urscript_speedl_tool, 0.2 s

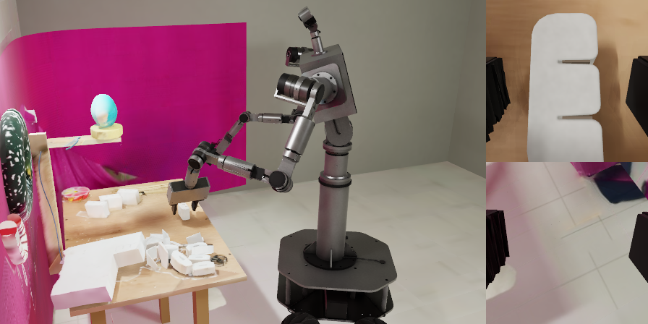R -172 902 2506, -60 80 4, 10 2 100, 72. L -224 809 1708, -22 82 53, 92 0 39, 68. Base. Camera 843, 0 34 94, 100 0 0

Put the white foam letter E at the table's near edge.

speedl(in_tool([0.000, 0.000, 0.000, 0.00, 0.00, 0.00]), a=5) # right
rq_move(0) # right
speedl(in_tool([0.000, 0.002, -0.127, 0.00, 0.00, 0.00]), a=5) # left
rq_move(1) # left
set_base([0.000, 0.000, 0.00])
